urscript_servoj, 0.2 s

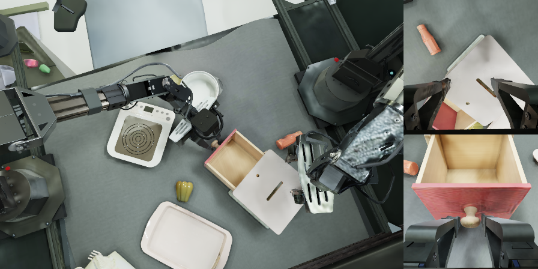R joints 13 32 1 -61 57 111, 36 66 59, 67 39 -64, 49 -87 -1, 25. L joints 36 -5 21 0 74 -130, 183 202 153, 0 -1 -100, 96 -27 0, 58. Camera 150 -3 756, -21 6 -98, 33 95 -1
servoj([0.2214, 0.5618, 0.0158, -1.0724, 0.9873, 1.9358]) # right
rq_move(154) # right
servoj([0.6207, -0.0913, 0.3627, 0.0058, 1.2871, -2.2618]) # left
rq_move(23) # left

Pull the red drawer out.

rq_move(255) # right
servoj([0.6110, -0.1334, 0.4191, 0.0058, 1.2831, -2.3105]) # left
rq_move(28) # left
